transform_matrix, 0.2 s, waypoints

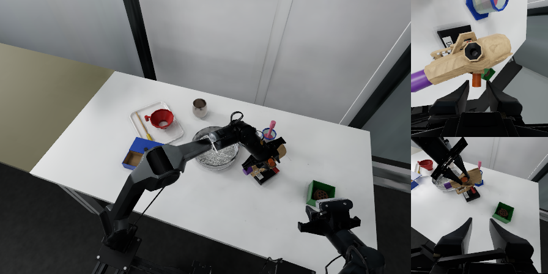R 225 -279 210, 70 31 -65, 41 -91 0, 33. L 367 -132 169, 14 -58 -80, 58 -61 54, 35. Camera -109 -50 928, 55 19 -82, 33 -95 -1
right matrix: 0.591 0.408 0.696 0.225 0.266 -0.913 0.309 -0.279 0.761 0.003 -0.648 0.210; gripper: 0.033
left matrix: 0.803 0.579 0.140 0.367 0.540 -0.608 -0.582 -0.132 -0.252 0.543 -0.801 0.169; gripper: 0.035

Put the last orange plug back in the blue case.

right matrix: 0.592 0.407 0.695 0.225 0.266 -0.913 0.309 -0.279 0.761 0.002 -0.649 0.210
left matrix: 0.800 0.584 0.138 0.370 0.544 -0.608 -0.578 -0.131 -0.254 0.537 -0.804 0.164; gripper: 0.036
